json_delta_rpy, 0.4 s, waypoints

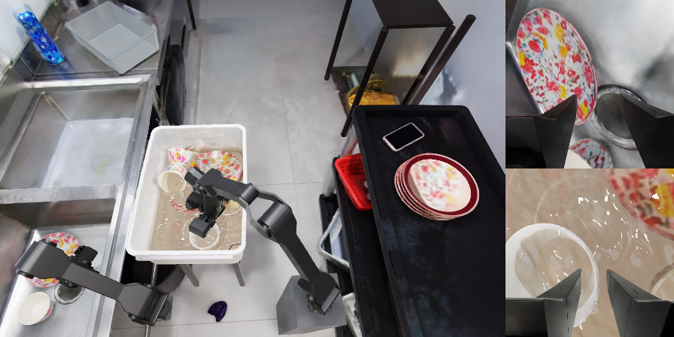R 266 96 -28, -17 18 -97, 85 -46 -24, 24. L 167 619 -173, 25 55 -80, -38 -70 -60, 44. Camera -102 -40 920, 52 -2 -85, -5 -100 -1

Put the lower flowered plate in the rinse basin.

{"right": {"position": {"x": 4.6, "y": 21.1, "z": 0.1}, "rotation": {"roll": 1.0, "pitch": -0.9, "yaw": 0.2}, "grip": 0.00}, "left": {"position": {"x": 4.9, "y": -7.4, "z": 24.5}, "rotation": {"roll": -2.3, "pitch": -1.6, "yaw": 2.2}}}
